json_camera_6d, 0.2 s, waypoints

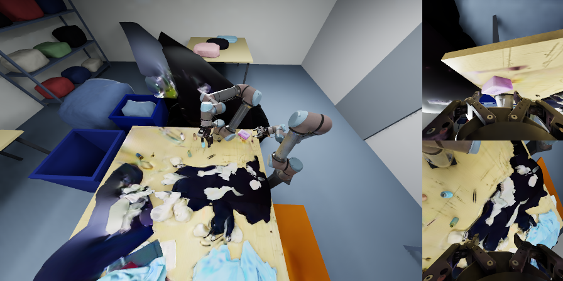R -43 33 939, -5 85 52, 58 45 -68, 88. L 479 -81 1379, -80 14 58, -26 79 -56, 88. Camera 1152, 0 -57 -82
{"right": {"position": [-0.043, 0.033, 0.939], "rotation": [0.811, -0.267, 0.520, 0.582, 0.445, -0.680], "gripper": 0.088}, "left": {"position": [0.479, -0.081, 1.379], "rotation": [0.539, 0.598, 0.593, -0.262, 0.788, -0.557], "gripper": 0.088}}

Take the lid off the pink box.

{"right": {"position": [0.033, 0.064, 0.956], "rotation": [0.899, -0.273, 0.342, 0.435, 0.487, -0.757], "gripper": 0.088}, "left": {"position": [0.479, -0.081, 1.379], "rotation": [0.538, 0.599, 0.594, -0.262, 0.788, -0.558], "gripper": 0.088}}
